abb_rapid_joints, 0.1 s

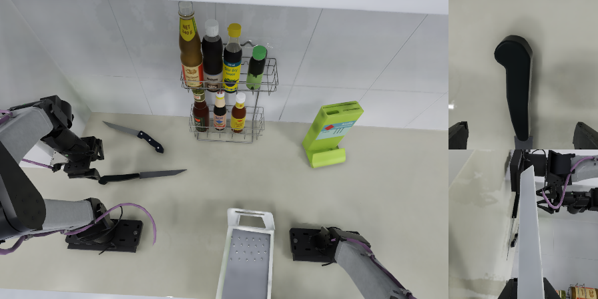R joints 168 126 52 -79 77 60, -161 -107 91, 41 91 -10, -1 12 99, 10. L joints 23 74 44 -62 6 -75, 173 364 89, 1 -11 -99, 99 13 -1, 61. Camera -110 -12 716, 51 0 -86, 4 -100 3
T_ROB_R: MoveAbsJ [167.8,125.6,52.1,-79.3,76.7,60.2], vmax, fine, tool0;
T_ROB_R: g_MoveTo 10.4;
T_ROB_L: MoveAbsJ [23.2,74.2,43.9,-61.9,6.2,-74.5], vmax, fine, tool0;
T_ROB_L: g_MoveTo 60.8;

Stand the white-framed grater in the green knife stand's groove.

T_ROB_R: MoveAbsJ [165.2,114.8,47.8,-73.6,72.1,49.4], vmax, fine, tool0;
T_ROB_R: g_MoveTo 0.0;
T_ROB_L: g_MoveTo 60.6;
